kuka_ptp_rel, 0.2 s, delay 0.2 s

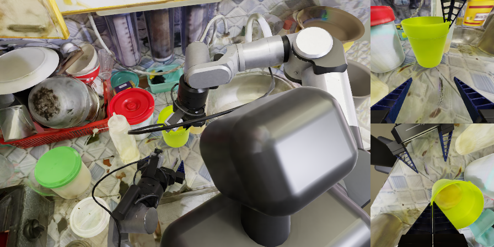R joints -110 -58 91 -95 70 -71 41, 403 -96 131, 1 17 -99, 94 33 6, 3. L joints 0 22 -21 -124 42 43 117, 375 -6 41, 60 -71 -35, -76 -65 0, 103. Camera 1 148 824, 49 -30 -82, -52 -86 0

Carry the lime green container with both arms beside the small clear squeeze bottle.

R: GRIP(0.0)
L: PTP_REL {A1 -4.54, A2 -2.86, A3 -0.47, A4 5.34, A5 -1.28, A6 -0.12, A7 -0.06}
